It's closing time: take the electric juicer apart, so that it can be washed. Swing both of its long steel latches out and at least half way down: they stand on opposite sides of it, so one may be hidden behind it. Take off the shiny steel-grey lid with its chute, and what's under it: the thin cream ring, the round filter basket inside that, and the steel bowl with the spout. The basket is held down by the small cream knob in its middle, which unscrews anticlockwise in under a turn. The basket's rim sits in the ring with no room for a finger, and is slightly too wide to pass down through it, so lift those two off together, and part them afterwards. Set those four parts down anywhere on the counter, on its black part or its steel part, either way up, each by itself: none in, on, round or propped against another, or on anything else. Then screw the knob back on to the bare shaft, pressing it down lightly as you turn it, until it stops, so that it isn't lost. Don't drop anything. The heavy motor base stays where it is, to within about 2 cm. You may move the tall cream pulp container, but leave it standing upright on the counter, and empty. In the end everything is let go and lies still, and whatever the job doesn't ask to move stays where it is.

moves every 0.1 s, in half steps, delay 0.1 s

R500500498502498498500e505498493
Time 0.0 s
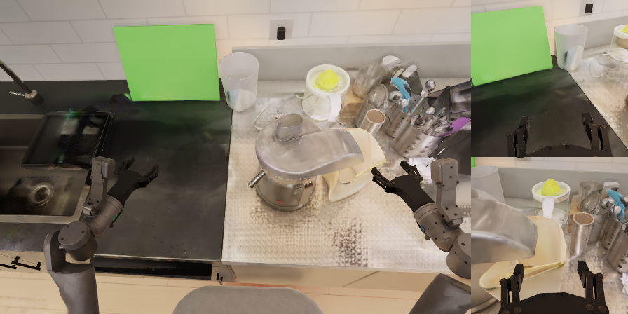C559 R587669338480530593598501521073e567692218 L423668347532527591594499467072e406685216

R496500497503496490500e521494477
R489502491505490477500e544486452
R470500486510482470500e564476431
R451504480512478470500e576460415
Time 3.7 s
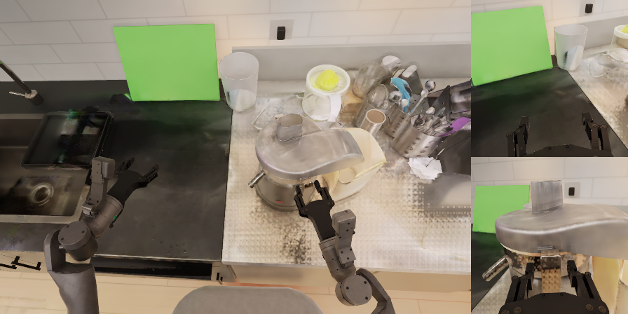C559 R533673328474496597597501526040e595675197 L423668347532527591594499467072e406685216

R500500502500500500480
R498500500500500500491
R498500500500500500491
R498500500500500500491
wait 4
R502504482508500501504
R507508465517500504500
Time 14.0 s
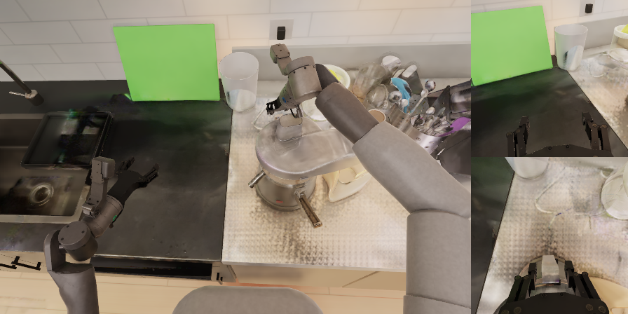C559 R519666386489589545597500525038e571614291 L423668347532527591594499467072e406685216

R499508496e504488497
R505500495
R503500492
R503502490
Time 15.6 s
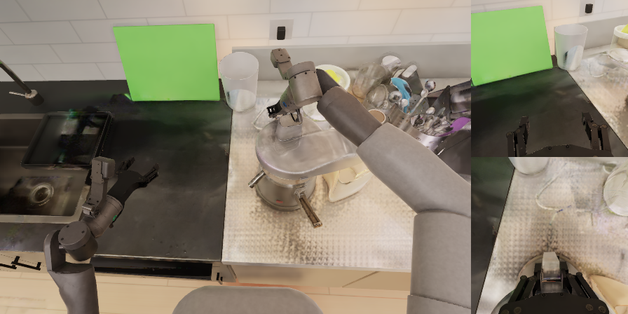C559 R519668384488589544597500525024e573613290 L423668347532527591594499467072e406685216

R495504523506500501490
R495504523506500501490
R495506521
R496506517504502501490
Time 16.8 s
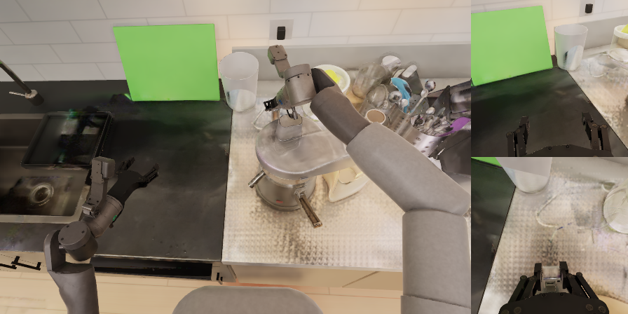C559 R517670393487585551597500525024e568613291 L423668347532527591594499467072e406685216

hold
R498500502502500500522
R498500502502500500522
R500502498500498500516
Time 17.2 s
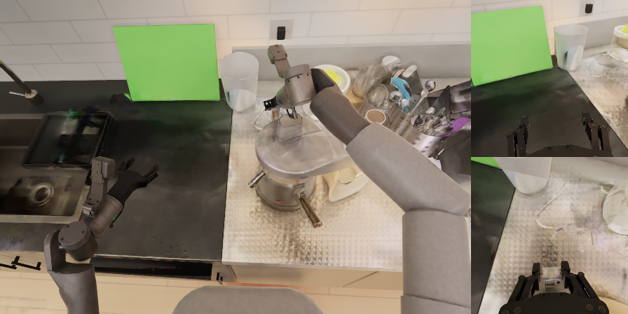C559 R516670393487584552597500525035e568613291 L423668347532527591594499467072e406685216

hold
hold
hold
hold
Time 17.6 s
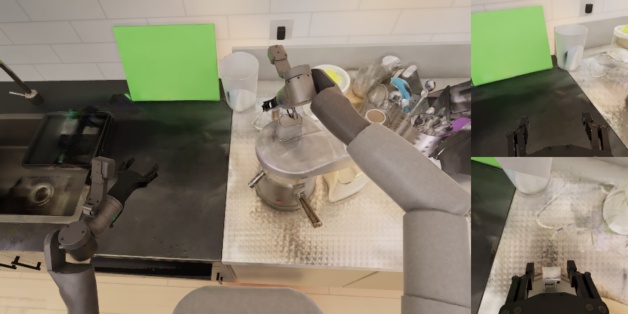C559 R516670393487584552597500525045e569613291 L423668347532527591594499467072e406685216

R501472494502492498500
R505442489504486497500
R507422491508484497500
R521426491509478493500
R533432490511472492500
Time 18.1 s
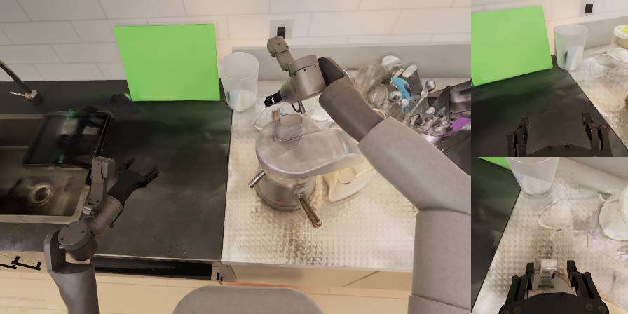C559 R518660391484584552593496536045e572608289 L423668347532527591594499467072e405685216

R528458494507484495500e530456480
R531478494505486495500e528460480 L529490504497508504494
R542484495509480491500 L555478507493518507494
R556482497509480493500 L568466509495522509495
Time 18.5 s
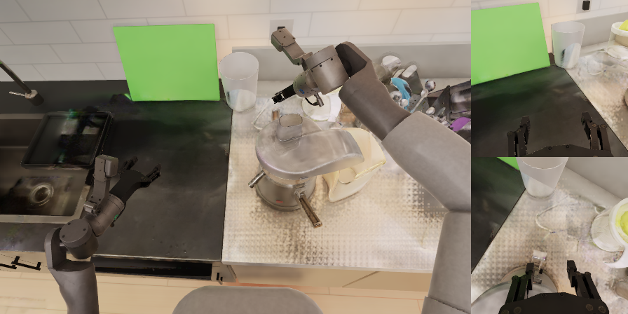C559 R523653389479581554586490549045e579601285 L427668348535530589593500464069e404684219

R550484495507478495500 L568466509495522509500
R552482495509478493500 L572468509493522509500
R552482495509480493500e531472472 L568468511493522509500e458464566
R551484489507478493500e530474470 L568468511495522509500e458456568
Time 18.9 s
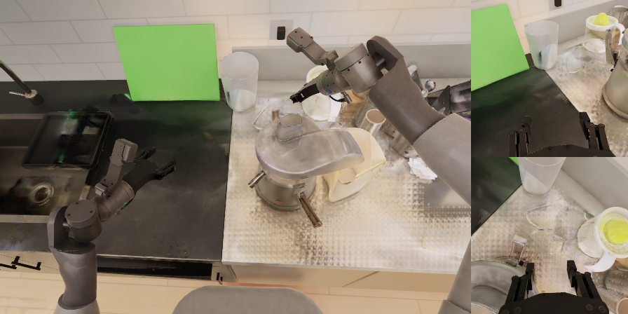C559 R534650388474579555577483562045e587597280 L441662349546537581586503450066e397680231

R555486487509478493500 L562472512493520511500
R553486487509480493500 L566470510493520509500
R550490481507480493517 L566466512495522509500
R549490475507478493517 L568468511495522509500e482444577
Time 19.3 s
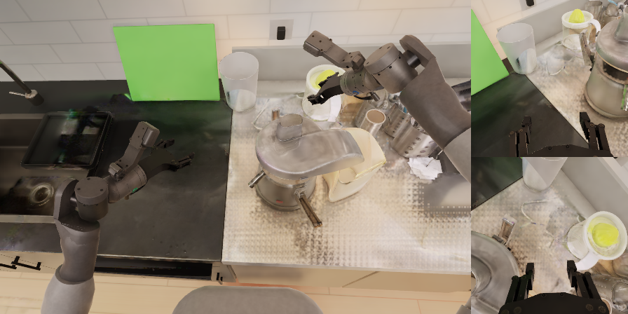C559 R543648386470578555566476571045e593594275 L452657351554543572579504439066e392673244

R553490475507478495511 L566470512493520509500e484438575
R552492469509478495500 L562472512493520511500
R552494465509480493500 L564468512493522511500
R550496463507480493500 L564468510495520509500
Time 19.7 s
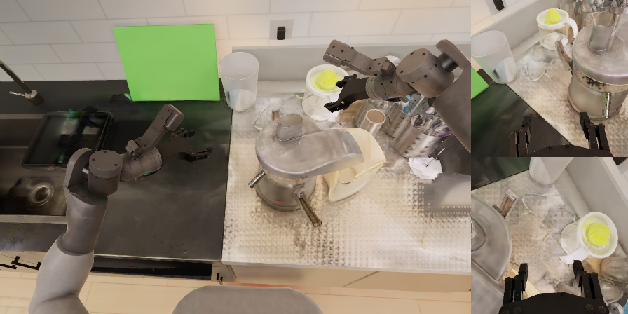C559 R554647379464576554551468580062e602593267 L468652353562552559567505426066e390661261

R549494457507478495500 L564470512495518509500
R552498453507478495500e546520452 L566476512493520509500e514430563
R550498453507480495500e542522454 L560476514495518509500
R544498452507480495500 L562478512495516507500
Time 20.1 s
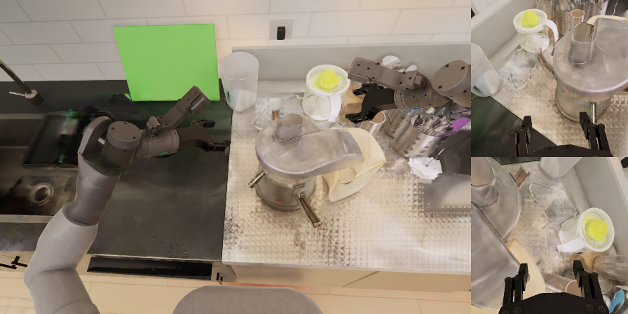C559 R564646372460576552538462584062e609594259 L480647354566557548556505418066e392650272

R548500449507478493500 L562482512495516507500
R550500447507480495500 L562484512495516509500e530438546
R550500447507480495500 L560488512497514506500e531438540
R550500447507478495500 L560490512497514506500
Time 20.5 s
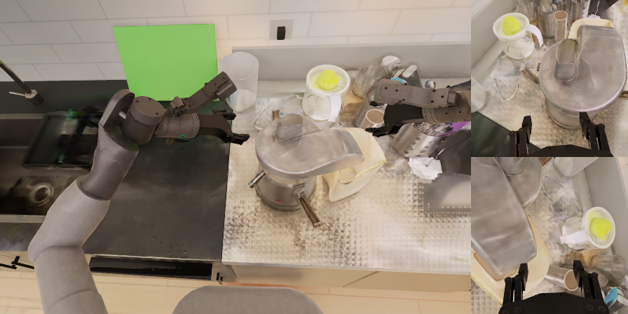C559 R574647360455575549521456587062e617599249 L494644357568563537545503411066e400638283

R550500449509480495500 L560494512495514507500
R530500470506490497500 L536494509499508504500
R530498468504488497500 L534496510499506504500
R538500455507480493500 L546500512497510504500e535456522
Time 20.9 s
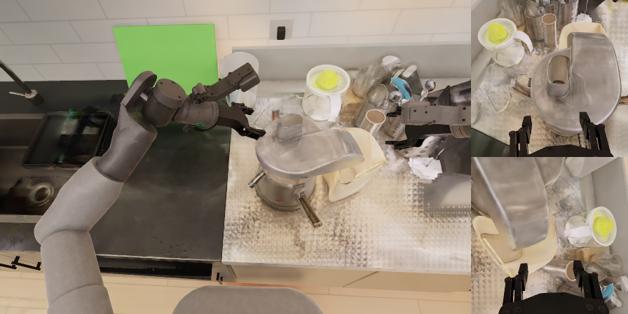C559 R583648351451574546509451587062e621603241 L503643359569566530538502407066e407630290

R550500453507482495500 L558498509497512504500e541450523
R530500470504488497500 L532498510499506504500
R525498479504492497500 L527498507498506502500
R525500475505490495500 L527500507498506502500
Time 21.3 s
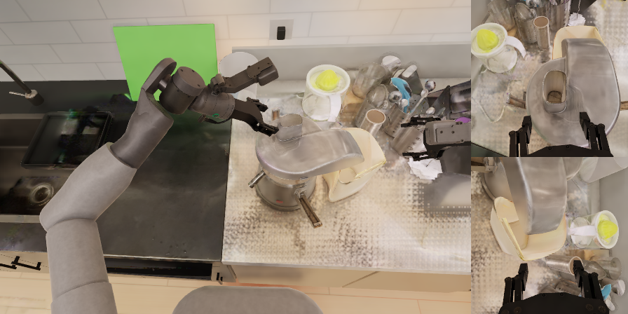C559 R590648343449574543497448585062e623606235 L512643360569568524532501405066e413624293

R525500477506490497500 L529498506498506502500
R518498482504492497500 L523498505
R516498486502494498500 L517498506500502502500e515472504
R515496488 L513500504e510470503
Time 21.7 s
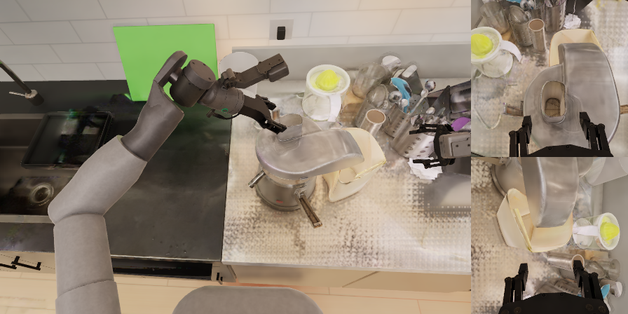C559 R594649339448574542490446584062e624608232 L517643361569569520528500404066e418621295

R511496491502496500500 L509498507501502504500
R509496491504496499500 L510500503
R509498491504496497500 L510498503
R509498491 L510500503500502502500
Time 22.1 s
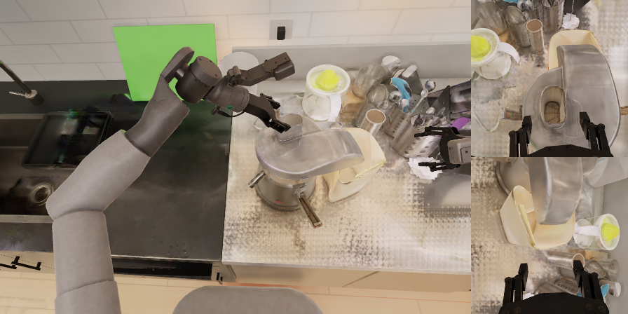C559 R596649337447574541488445583062e625609231 L519643361568570519527500404066e420617296

R507496493502496500500 L508498503
R504496497 L504498501
R502498500
hold
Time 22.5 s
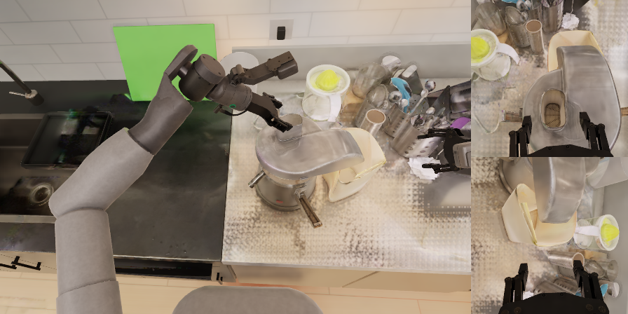C559 R597648336447574541486444582062e625609230 L521643362568571518526500403066e422616296

hold
L513516504500502500494
L521532507500504500494
L517530504
L508528503
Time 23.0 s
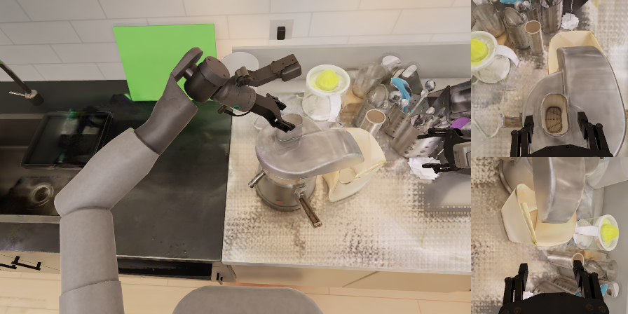C559 R597648336447574541486444582062e625609230 L523646363568571518525501403060e424617297

L508528503
L508530503
L506520501
L502516502
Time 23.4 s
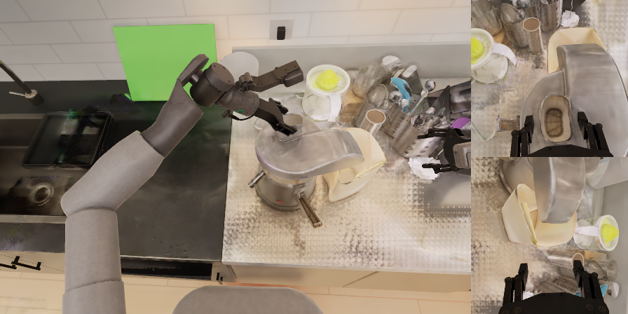C559 R597648335447574541486444582062e625609230 L525650363568571517524500403060e425619297

L502518502
L502520500e498498500
L504520499e498496500
L500516502
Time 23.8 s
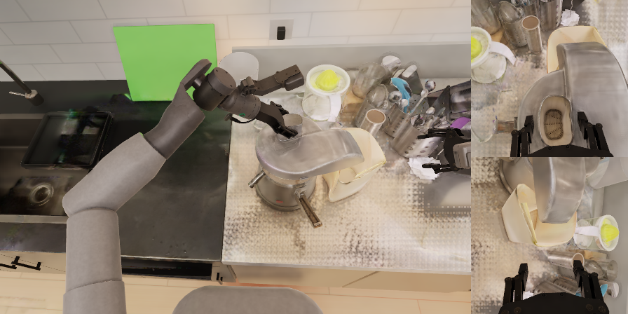C559 R597648335447574541486444582062e625609230 L526654363569571517524500403060e425620297

L500512502
L500508500500500500460
L500506500498500500460
L500502500498500500460
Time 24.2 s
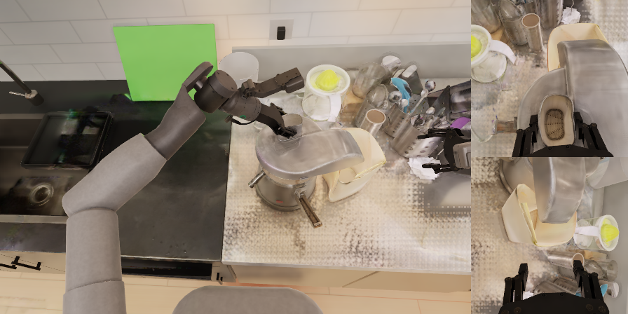C559 R597648335447574541486444582062e625609230 L526655364568571517524501403048e425620297

L500502498500500500460
L500502498500500500460
L500502500500500500460
hold
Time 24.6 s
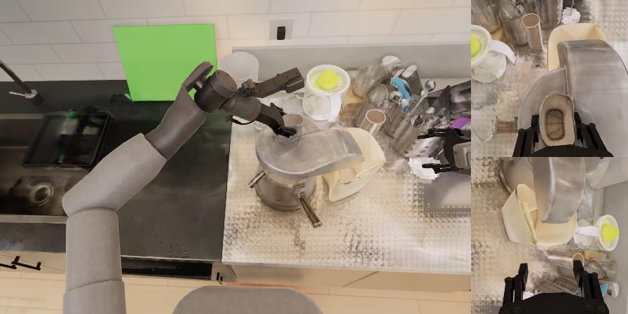C559 R597648335447574541486444582062e625609230 L526655364568571517524501403044e425619297

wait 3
L500472500
L500442500
L502416502
L504402503
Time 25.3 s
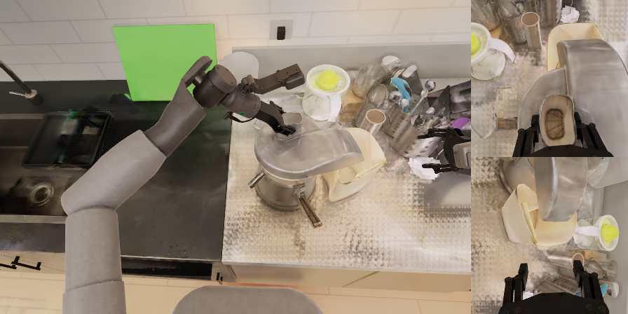C559 R597648335447574541486444582062e625609230 L525651363567572516525499403044e426617297

L504432501
L504464501
L502484500
L504484501
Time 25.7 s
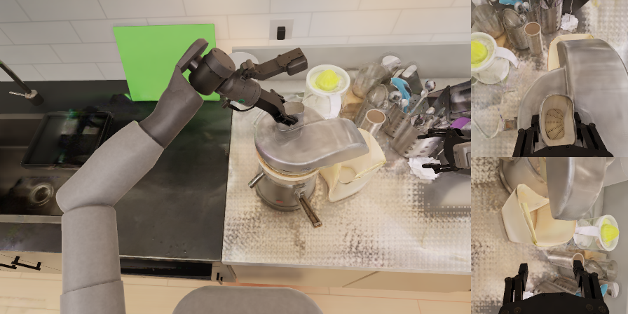C559 R597648335447574541486444582062e625609230 L525643364567572517525500403044e427612297

L504484501
L504484501
L504484499
L502488500
L502494500
hold
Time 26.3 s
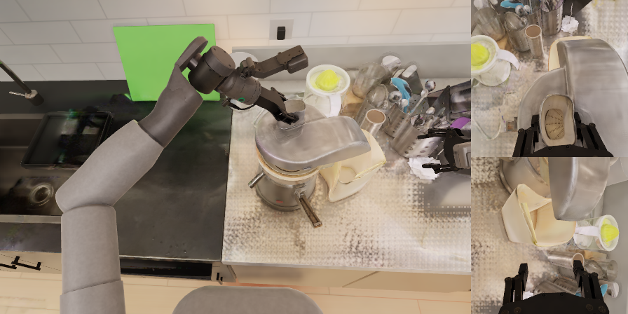C559 R597648335447574541486444582062e625609230 L525641364568571517524500403044e428612297

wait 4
L472490500500496498490
L442482502500492498490
L422478506500488500490
L448486505500492502490
